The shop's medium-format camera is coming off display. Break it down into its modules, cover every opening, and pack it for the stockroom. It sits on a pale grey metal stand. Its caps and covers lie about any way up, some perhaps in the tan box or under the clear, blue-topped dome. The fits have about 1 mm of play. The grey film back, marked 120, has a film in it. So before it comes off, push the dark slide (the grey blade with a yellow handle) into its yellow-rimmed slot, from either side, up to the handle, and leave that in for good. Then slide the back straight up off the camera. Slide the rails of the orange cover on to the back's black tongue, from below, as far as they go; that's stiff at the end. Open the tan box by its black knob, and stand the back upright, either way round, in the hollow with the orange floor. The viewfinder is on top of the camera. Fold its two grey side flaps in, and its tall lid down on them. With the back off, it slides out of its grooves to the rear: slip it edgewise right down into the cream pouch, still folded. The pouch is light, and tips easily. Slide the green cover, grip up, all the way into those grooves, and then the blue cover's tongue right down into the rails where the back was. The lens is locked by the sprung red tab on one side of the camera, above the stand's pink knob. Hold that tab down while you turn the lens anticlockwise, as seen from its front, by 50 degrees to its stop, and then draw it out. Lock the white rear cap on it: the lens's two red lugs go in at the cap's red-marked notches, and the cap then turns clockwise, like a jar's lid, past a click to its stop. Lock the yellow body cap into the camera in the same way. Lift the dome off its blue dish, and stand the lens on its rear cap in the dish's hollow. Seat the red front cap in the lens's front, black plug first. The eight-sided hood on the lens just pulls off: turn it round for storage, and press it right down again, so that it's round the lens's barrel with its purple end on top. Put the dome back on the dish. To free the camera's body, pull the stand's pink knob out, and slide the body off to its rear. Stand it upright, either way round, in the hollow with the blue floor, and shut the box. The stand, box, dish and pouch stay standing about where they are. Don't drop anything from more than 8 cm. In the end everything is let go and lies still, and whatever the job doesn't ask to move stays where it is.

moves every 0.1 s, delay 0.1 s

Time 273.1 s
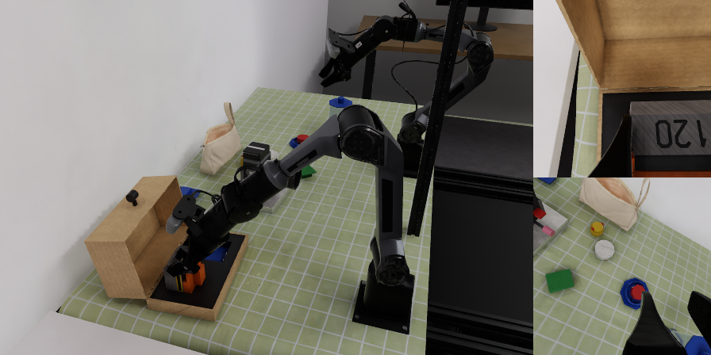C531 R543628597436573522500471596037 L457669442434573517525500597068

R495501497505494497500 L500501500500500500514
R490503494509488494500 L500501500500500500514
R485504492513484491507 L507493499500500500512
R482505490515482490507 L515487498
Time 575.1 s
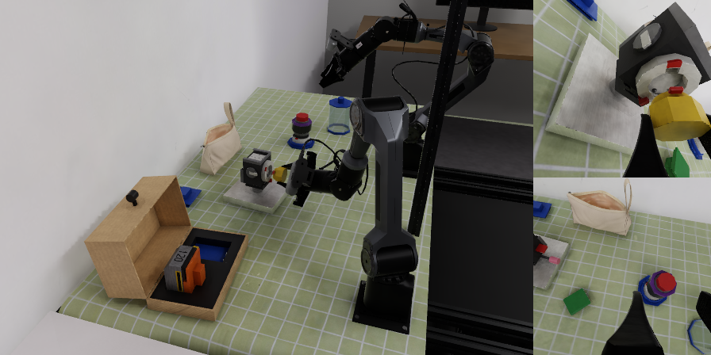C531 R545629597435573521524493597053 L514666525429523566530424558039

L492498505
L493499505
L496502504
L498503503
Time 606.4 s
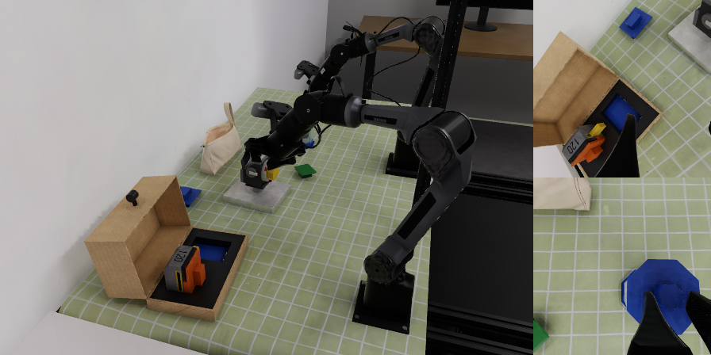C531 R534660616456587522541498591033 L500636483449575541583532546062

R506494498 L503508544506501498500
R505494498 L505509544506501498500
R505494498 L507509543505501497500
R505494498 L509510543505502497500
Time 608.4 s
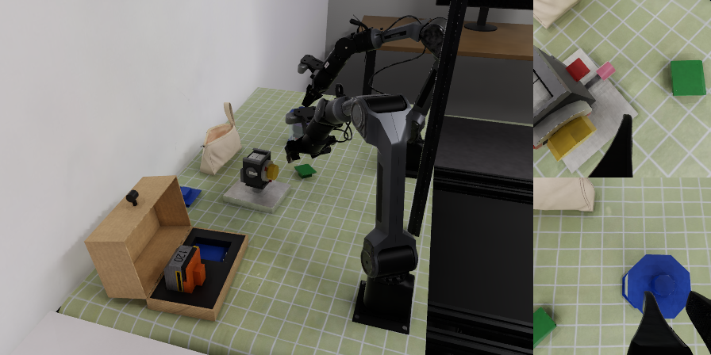C531 R536655614456587521541498591033 L530664541474579556591502541067

R504498500 L514515523
R504498500 L509513519501501500500
R504498500 L505512517
R504498500 L503512517501501500500
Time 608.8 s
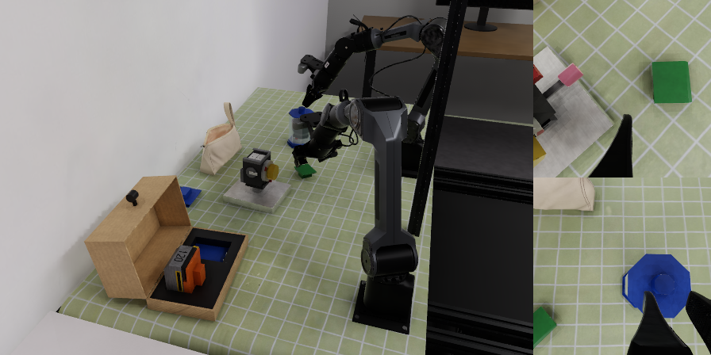C531 R536655614456587521541498591033 L535670547476580555591500541067

R503499500 L503511515
L503509513
L502506511502502500500
L502505511
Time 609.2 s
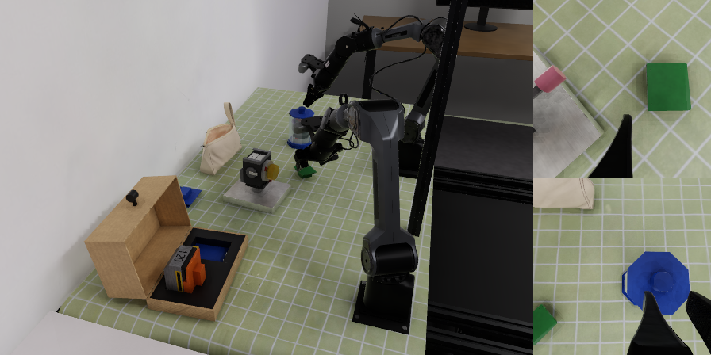C531 R537654614457588521541498591033 L536674550476581554591499541067

L501504511
L502505511501501500500
L502505510
L501503508
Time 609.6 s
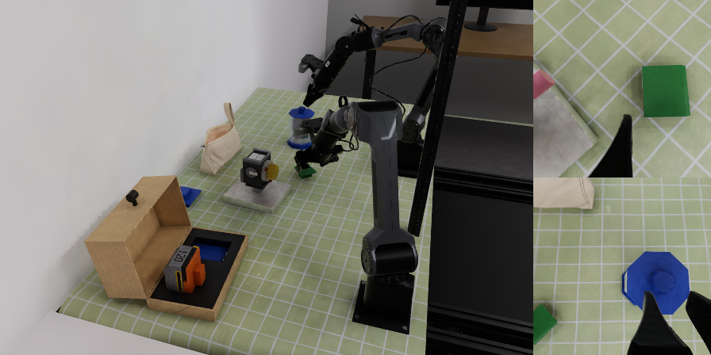C531 R537654614457588521541498591033 L537677552477581555592499540067

L500501505
L500499504
L500499504
L499499504
L499499504
L499499504
L499499504
L499499504
L499498503
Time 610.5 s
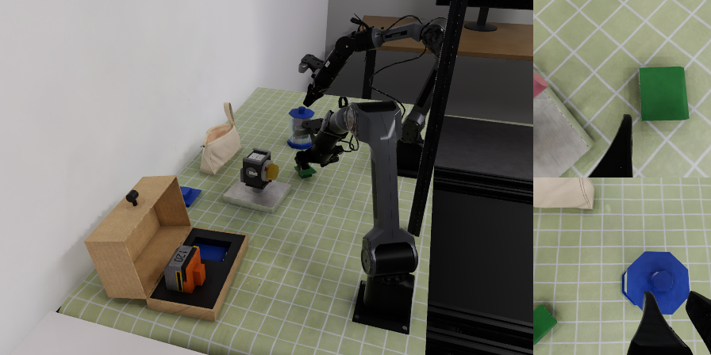C531 R537654614457588521541498591033 L537677553477581555592499540067

L500499502
L500499502
hold
L497506507
L495512511
L494515512
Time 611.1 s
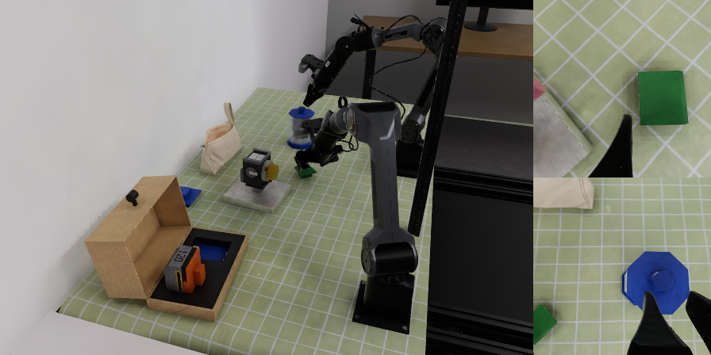C531 R537654614457588521541498591033 L537677554477580555592499540067

L495511509
L495508508
L494506507
L494506507
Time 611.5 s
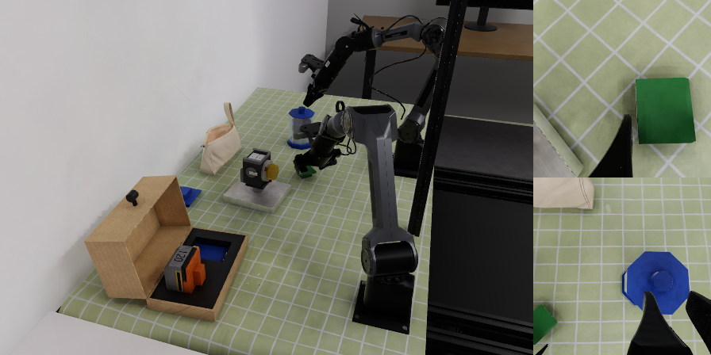C531 R537654614457588521541498591033 L537682558478581555592498539067

L493506506
L494504504
L494504504501500502500
L494504504
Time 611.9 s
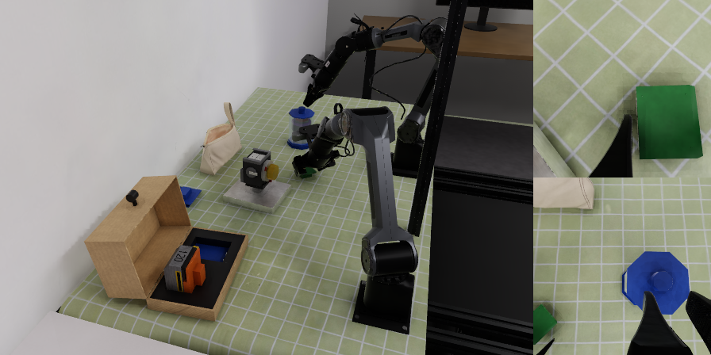C531 R537654614457588521541498591033 L536685560478580555592498539067

L494504504
L496502503
L496500502
L496499501
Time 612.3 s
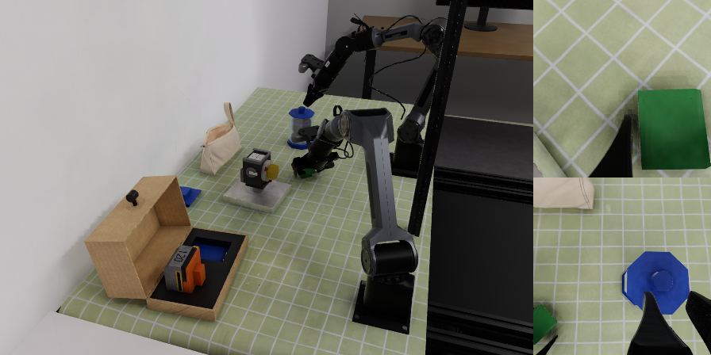C531 R537654614457588521541498591033 L535686560477580555592499539067

L497499501
L497499501
L497499501
L496499500
L497499500
L496499500
L497499500
L497499500
L497499500
L497499500
L497499500
L497499500
L497499500
L498500500
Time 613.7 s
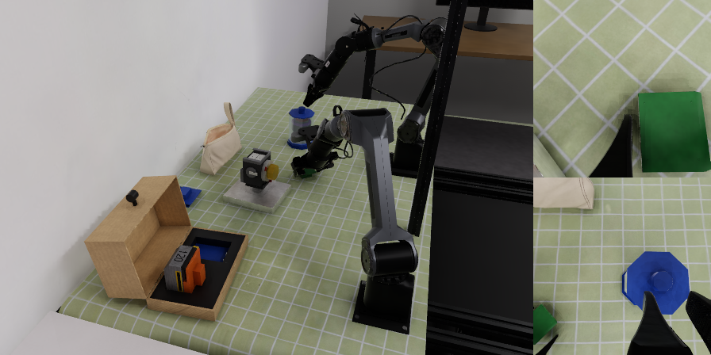C531 R537654614457588521541498591033 L535686561477580556592499539067

hold
hold
hold
L500500500500500500460
L500500500500500500460
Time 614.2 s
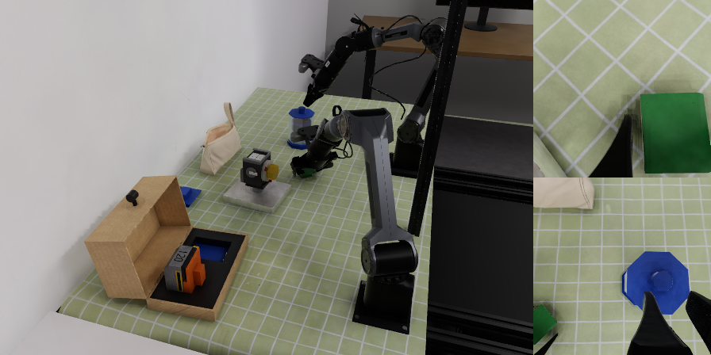C531 R537654614457588521541498591033 L535686561477580556592499539061

L500500500500500500460
L500500500500500500460
L500500500500500500460
L500500500500500500460
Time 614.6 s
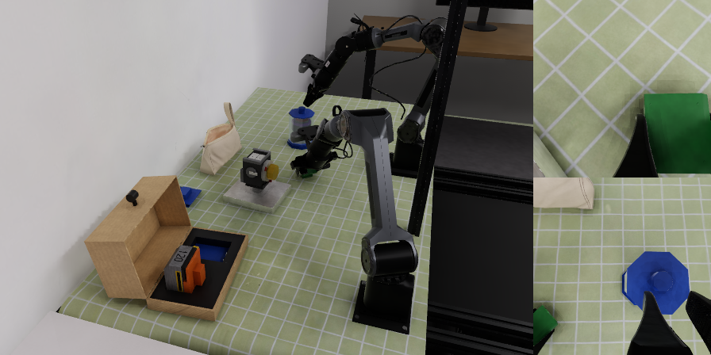C531 R537654614457588521541498591033 L535686561477580556592499539047

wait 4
L500489499
L500477499
L497464499502499500490
L495455498505499499490
L489452499511497499490
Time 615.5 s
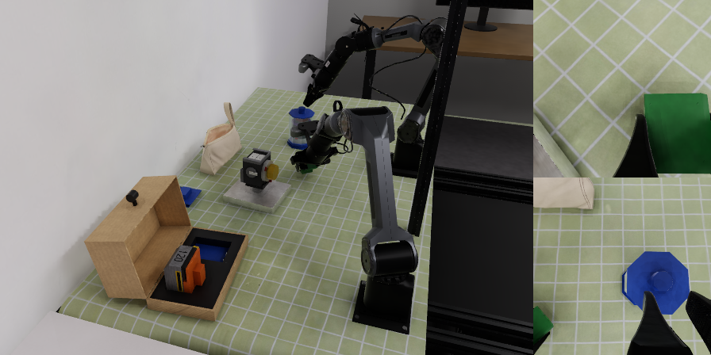C531 R537654614457588521541498591033 L534680561476579557592499539047

L485453500514495498490
L486462500514495498490
L483463502517495498490
L481462504519494497490
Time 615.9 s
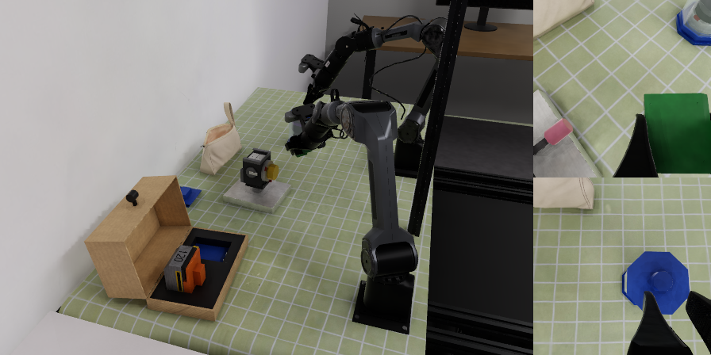C531 R537654614457588521541498591033 L529666561474571566590492543047

L484469504516495498490
R491494496495504503500 L482468505517495498490
R481488492491508506500 L480466506519496498490
R482490491491508506500 L484473505515497498490
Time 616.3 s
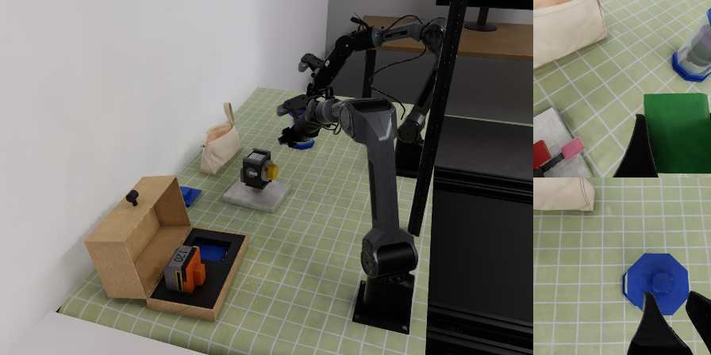C531 R536653614455587521543500590033 L523657563472558576587481546047

R478491487488510506500 L481470505517497498490
R474491483485511506500 L479466506520496497490
R479494485487509505500 L484472504516497497490
R477492483486509506500 L481469504518497496490
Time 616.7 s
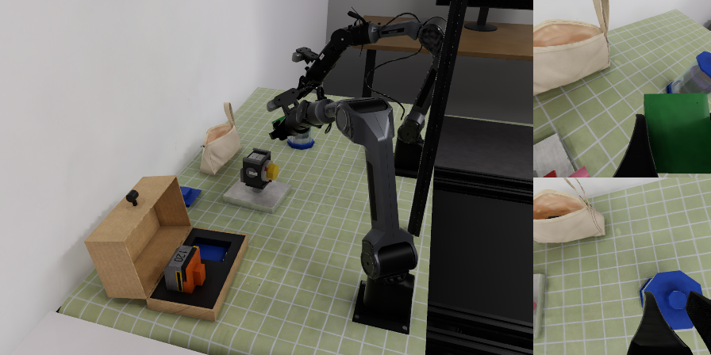C531 R529648611450585516553515584033 L516649565470544585585472545047

R474490480484510506500 L479467504520497496490
R479493484487507504500 L484474503516498497490
R477491482485509505500 L482472502518499497490
R475489478483509505500 L479470502520500497490
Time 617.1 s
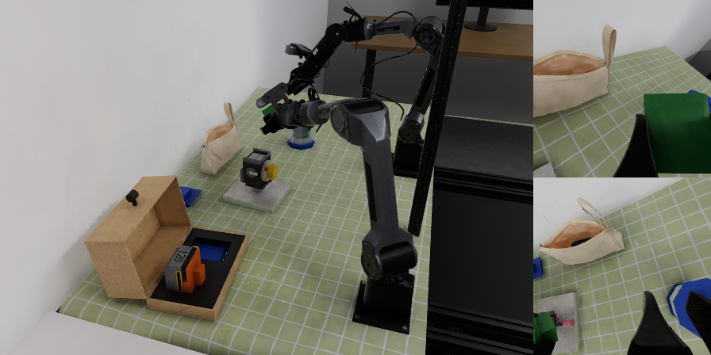C531 R522644606445583510559531574033 L509640566467528590581460542047

R470485473479511506505 L475466501524500496490
R469483470477512506505 L472465499525501496490
R469483469477511505500 L472464496525502496490
R470483468476511505500 L473463494526503496490
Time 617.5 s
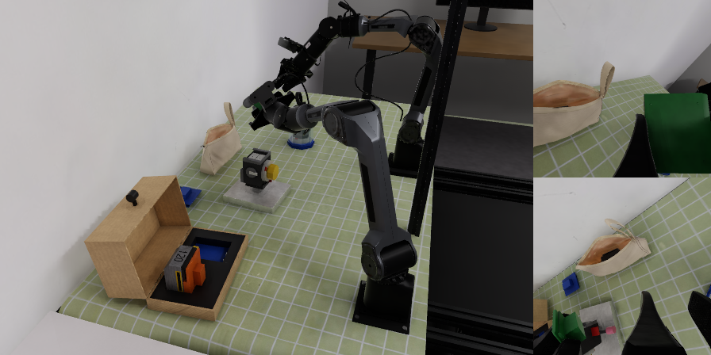C531 R513638598439579501564550558037 L500631566467507594579447531047

R472483467476510504500 L475465491526504497490
R472483465476509503500 L476466489526505497490
R474482464475509502500 L477468485525506497490
R475482463475508501500 L479469482525507497490
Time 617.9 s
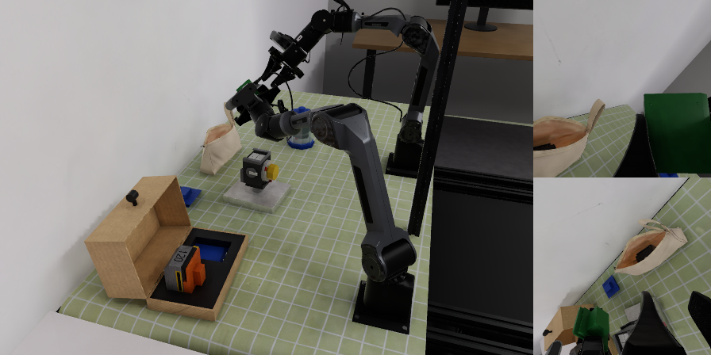C531 R504631587433573489567566535037 L491621563470482594577437512047

R483490473482505500500 L487478487517506499490
R484490472482504500500 L488480484517507499490
R483488469481505500500 L487480480518508499490
R486492474484504499500 L490484484515507499490
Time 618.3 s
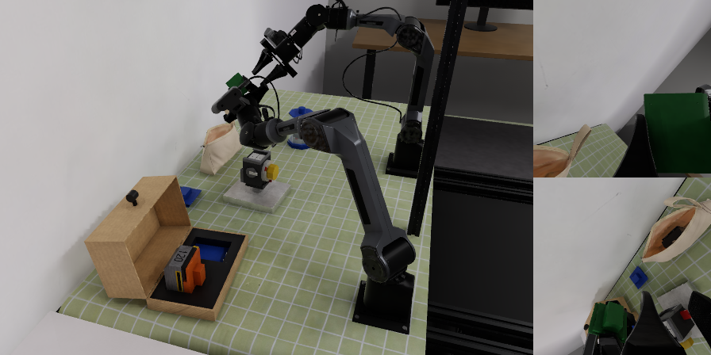C531 R497625577430568479567573515037 L485614557476464590575434493047

R487491473484503498500 L494489489509504500490
R488491474484502498500 L499494496504501500490
R488491473484502498500 L502496500
R492496479489501498500 L502497501
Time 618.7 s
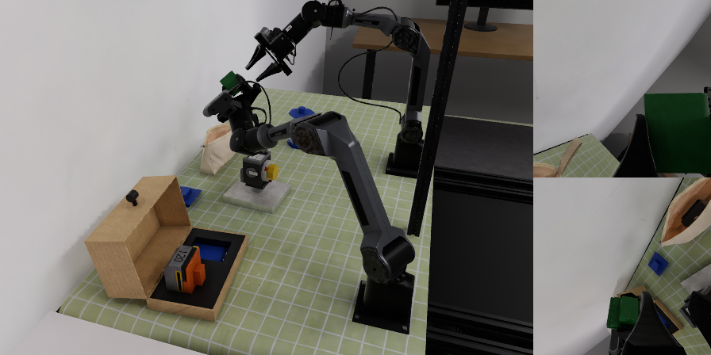C531 R493619569428564472567575499037 L482612553479455587573434484047

R494498482490501498500 L501497500
R494498484491501498500 L501497500
R494498483491500498500 L501497501
R494499484492500498500 L502497501
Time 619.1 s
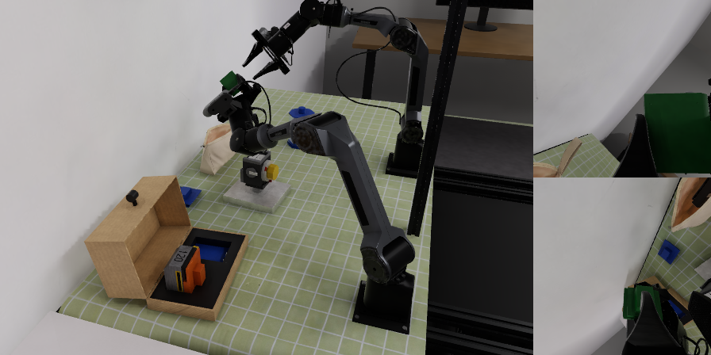C531 R491616565428561467567574490037 L482612553479455587573434484047

R495500485493500498500 L502497501
R495501486494500497500 L501497500
R496501487494500498500 L502497501
R496501487494499498500 L502497501
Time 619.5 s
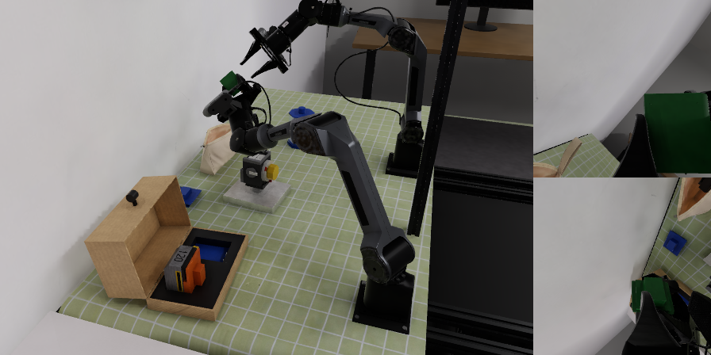C531 R490614561427559464567572483037 L482612553479455587573434484047

R496502489495499498500 L502497501
R497503491497499498500 L501497500
R498505493 L502497501
R498505494 L502497501
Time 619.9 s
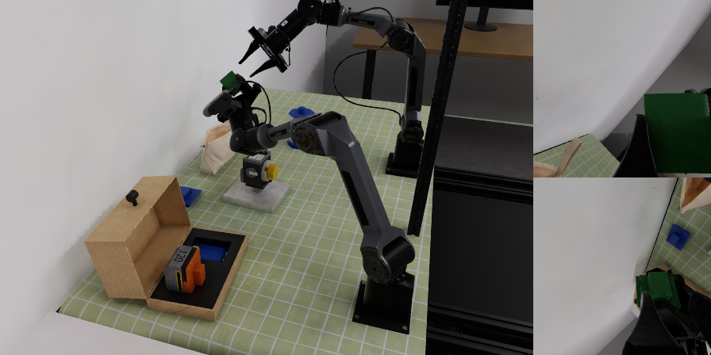C531 R489613559427557462567572480037 L482612553479455587573434484047

R498506494 L501497500
R498506495 L501497500
R498506495 L501497500
R498506495 L501497500
R498506495 L501497500
R498506495 L501497500
R499506495 L501498500
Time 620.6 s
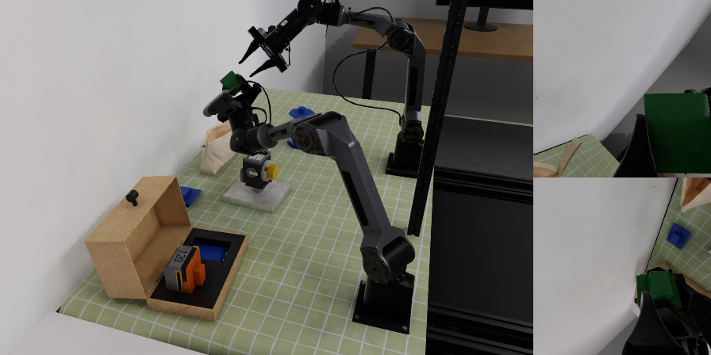C531 R489612559428557462567571480037 L482612553479455587573434484047

R499506496 L501498501
R500504497
R500503498
R500503498
R500503498
R500503498
R500503498
R500503499
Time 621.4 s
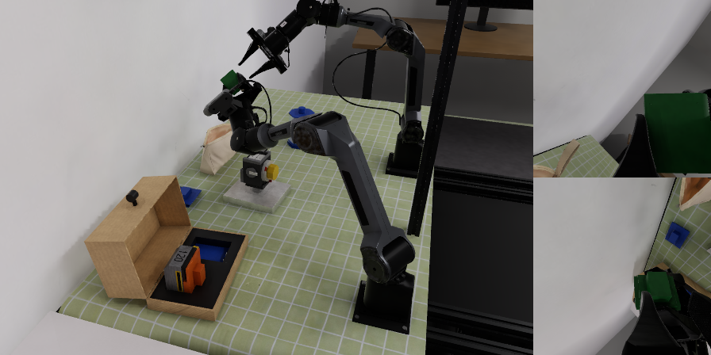C531 R489613558428558461568571480037 L482611554479454586574434483047

R500503499
R500503499
R499503499
R500503499
R500503499
R500502499
R500502499
R493507496
R487511494501499499500
R484512493
R487509496
R489506498
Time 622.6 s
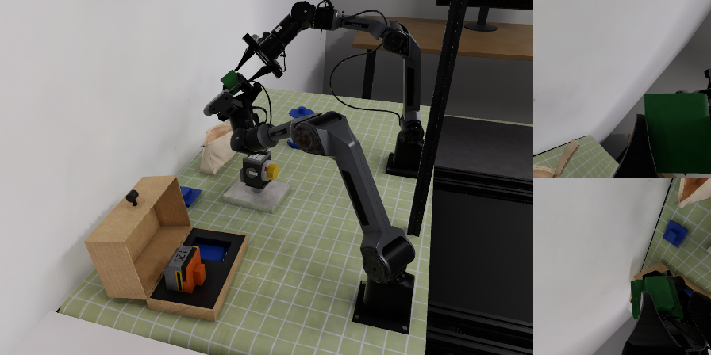C531 R486617556430559460570569481037 L482611554479454586574434483047

R489504498502501502500
R489503498
R490504499
R491504499
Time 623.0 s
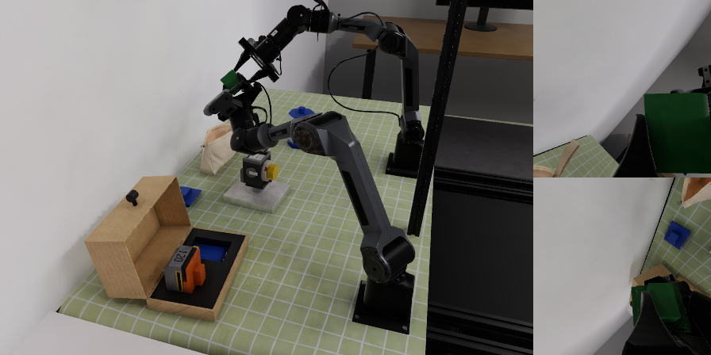C531 R484619554430560460570569482037 L482611554479454586574434483047

R490504499
R491503499
R494501500
R496500501
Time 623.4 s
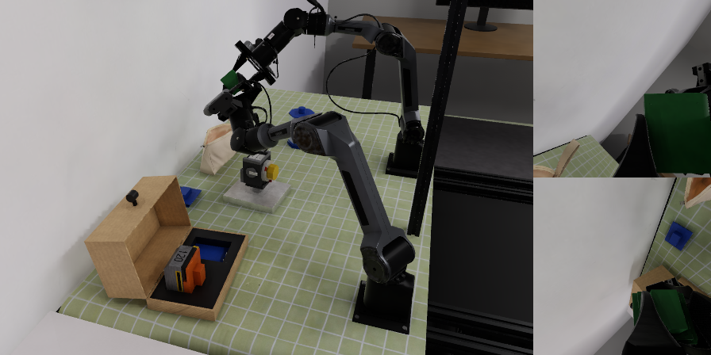C531 R481621554430560460570569482037 L482611554479454586574434483047

R497499502
R497498502
R497498502
R497499502
R498499502
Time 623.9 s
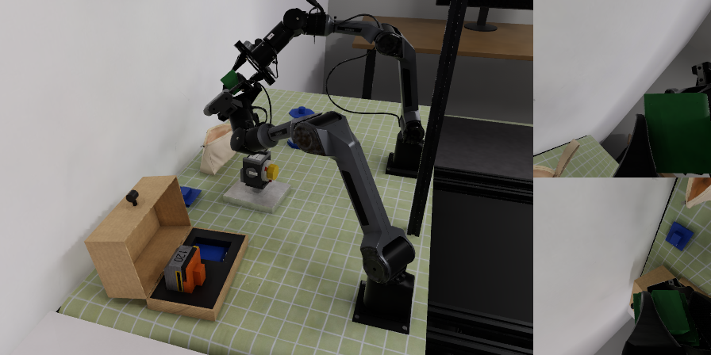C531 R481620553430559460569570482037 L482611554479454586574434483047

R498499502
R498499502
R498500502
R498500502
R498500502
R498500501
hold
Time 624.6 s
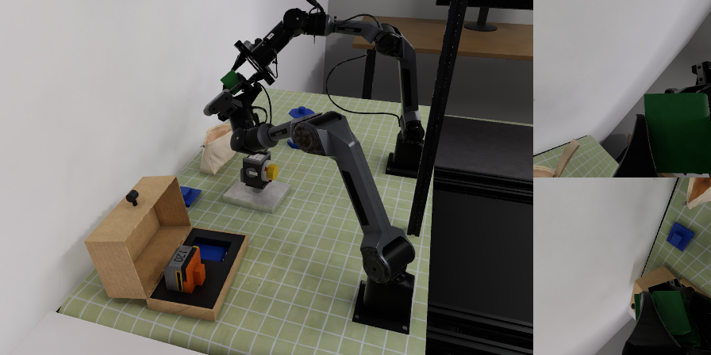C531 R481620554430559461569570482037 L482611554479454586574434483047

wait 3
R499500501501500500463
R499500501501500500463
R500500500500499500477
R501501500500499500477
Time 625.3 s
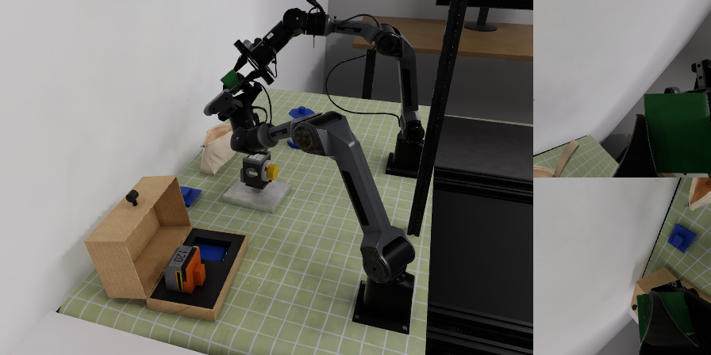C531 R480620554429559461568571482023 L482611554479454586574434483047

R501501500500499500477
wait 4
R501502499
R501501499
R501501499
R501502499
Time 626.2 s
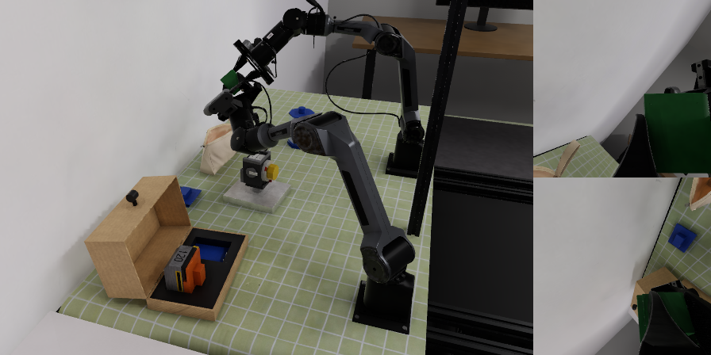C531 R480620554429559461568571482024 L482611554479454586574435484047

R501502499
R501501499
R501501499
R501501499
R501502499
R501502499
R501501499
R501501499
R501502499
R501501499
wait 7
L500500500500500500515
L500500500500500500515
L500500500500500500513
hold
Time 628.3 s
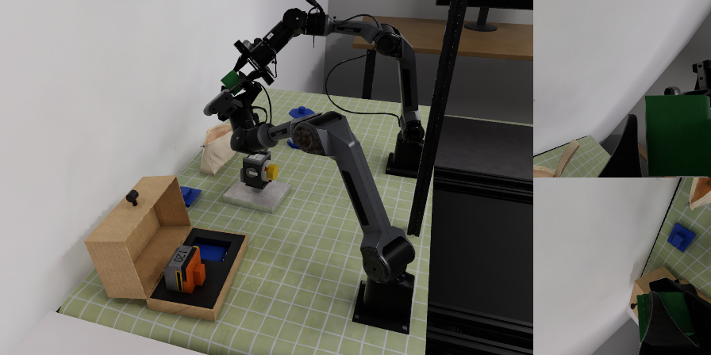C531 R481620554430559460569571484024 L482611554479454586574434483060

hold
hold
hold
L503506489498500499500
L506513479496500498500
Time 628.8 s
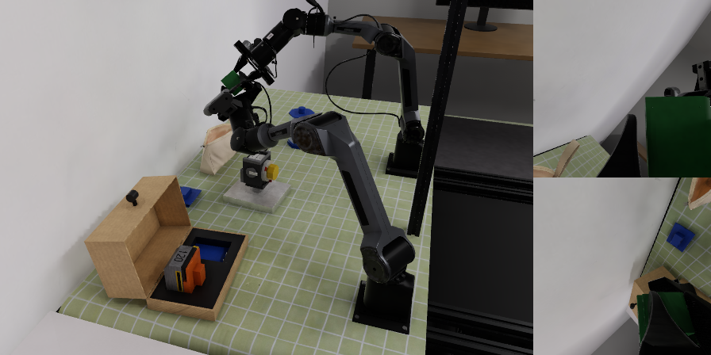C531 R481620554430559460569571484024 L482611553478455586573434484061

L502514469494497497500
L495510464493494497500
L483499464492489497500
L475492466491485497500
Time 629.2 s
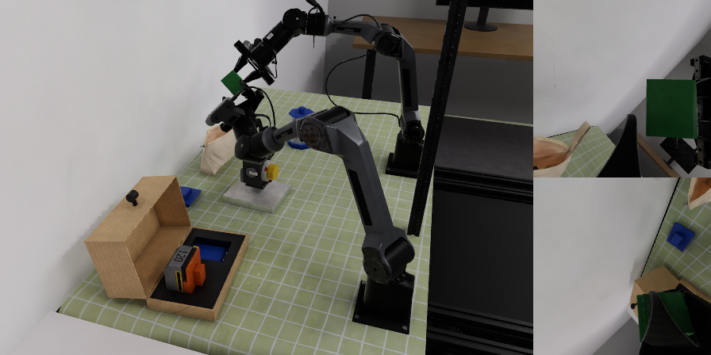C531 R481620554430559460569570483024 L483615544473462589570430491061

L477493476492487498500
R499502500507500500490 L475494474492485497500
R499504498514499500490 L473495470492484495500
R499504498514499500490 L477497473493485495500
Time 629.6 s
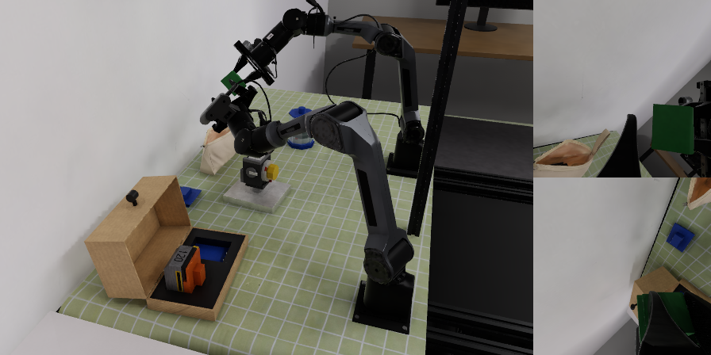C531 R481621554430561462569570485024 L476611536460470587569428507061

R497503499517499501490 L477496469493485495500
R497503499518499501490 L478497465493484494500
R497502500516500501490 L481498469494486494500
R497503501517500501490 L482499465493486493500
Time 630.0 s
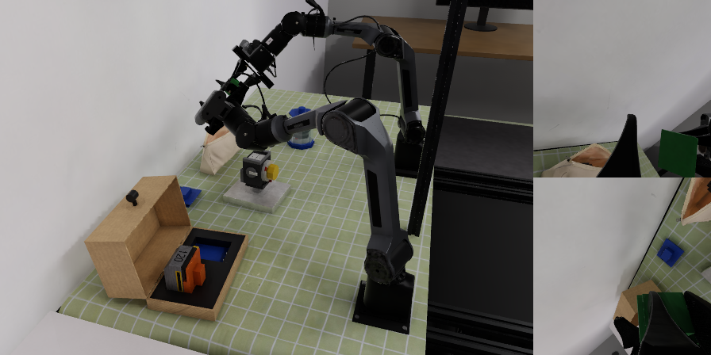C531 R480624553431567473570571499024 L469609527445479581562425523061

R496504501518500501490 L483500462493485492500
R496503501516499502490 L486501466493487493500
R496505501517499502490 L488502463493486492500
R496506501518499501490 L490503459493486491500
